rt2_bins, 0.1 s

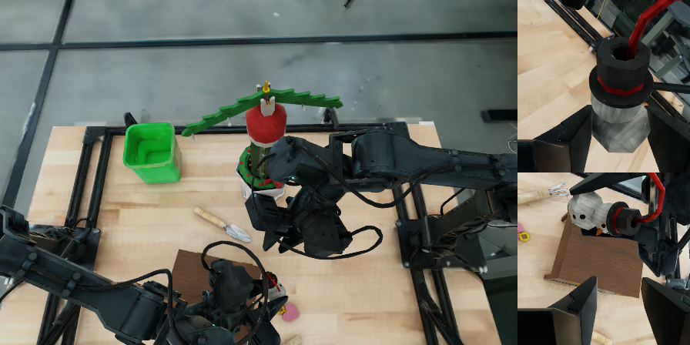R -47 -47 292, -46 50 -73, 1 83 56, 31. L -123 -46 246, 29 -84 -45, -71 -51 49, 34. Camera -149 -7 843, 40 -2 -91, -3 -100 1

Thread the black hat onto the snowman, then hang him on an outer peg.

0 128 128 128 128 128 128 156 138 140 132 135 124 141 186
